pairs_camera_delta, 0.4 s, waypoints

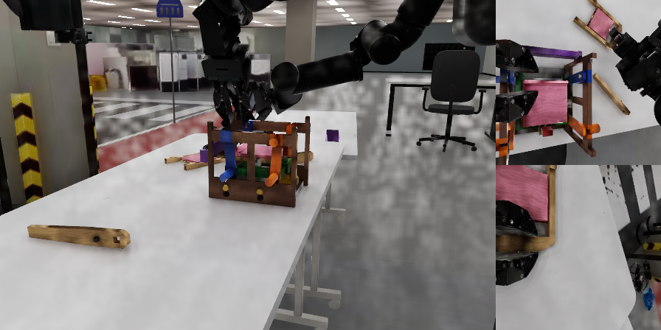R -92 -42 1276, -48 55 68, 73 -18 66, 23. L -23 -105 892, 14 71 69, 95 11 -30, 26. Camera 318, 0 -96 -27

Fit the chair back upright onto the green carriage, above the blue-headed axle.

R: position x=-1 y=-27 z=-9 rotation rx=+0.0 ry=+0.0 rz=-0.1 grip=-23 | L: grip=+1
